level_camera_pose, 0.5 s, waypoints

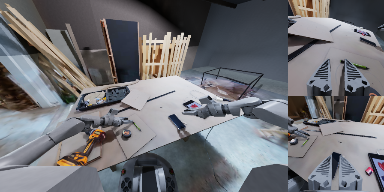R 328 470 478, -51 64 57, 74 0 67, 29. L -141 582 494, 61 58 54, 74 -19 -64, 59. Base. Camera 612, 0 55 84, 100 1 0
R582617370449564557574500567029 L465645374561558554574481436059 B500500500

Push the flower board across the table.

R582618369448565556574501567030 L468646369561559553574479436058 B500500499
